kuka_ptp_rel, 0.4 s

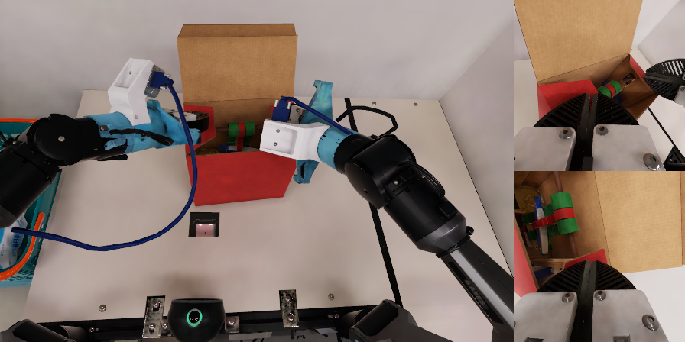R joints 29 70 -64 -12 36 -54, 348 -119 263, 75 28 -60, 65 -11 75, 0. L joints -25 78 -65 -45 33 25, 343 34 267, 56 -67 -49, -52 -74 43, 0. Camera 2 -1 711, 47 -12 -88, -5 -99 10

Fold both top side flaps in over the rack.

R: PTP_REL {A1 -0.02, A2 0.05, A3 -0.03, A4 0.05, A5 0.00, A6 -0.06}
L: PTP_REL {A1 -0.25, A2 -0.12, A3 0.03, A4 0.77, A5 -0.24, A6 -0.97}
